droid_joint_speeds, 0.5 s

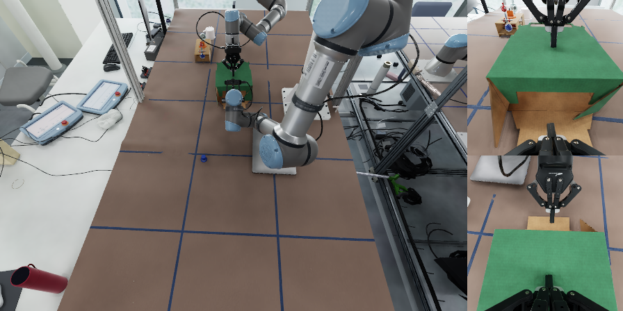R joints 36 -61 101 -71 124 -22, 428 -109 129, -3 34 -94, 100 7 0, 0. L joints -30 -122 -74 -166 -117 -4, 425 43 56, 4 -70 -71, -100 -7 0, 0. Camera 378 1109 1013, 2 -58 -82, -100 -4 -1

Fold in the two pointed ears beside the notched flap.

[0.00, 0.00, 0.00, 0.00, 0.00, 0.00, 1.00, -0.09, -0.08, 0.13, -0.06, -0.09, 0.00, 1.00]
